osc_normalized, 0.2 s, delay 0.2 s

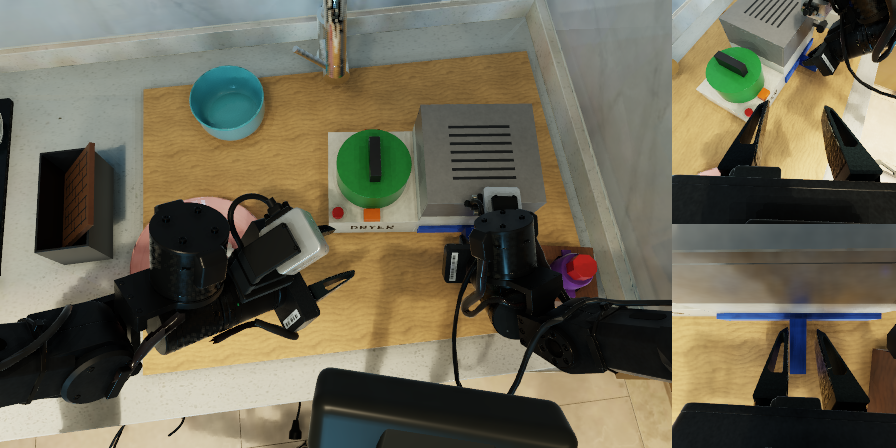R 407 -124 49, 62 6 -78, 11 -99 1, 22. L 328 64 200, 52 -70 -49, -80 -59 0, 45. Camera 208 44 702, 30 4 -95, 13 -99 0

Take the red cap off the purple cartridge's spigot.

[0.010, -0.007, 0.004, -0.004, -0.010, -0.009, -0.73, 0.000, 0.000, 0.000, 0.000, 0.000, 0.000, 0.03]
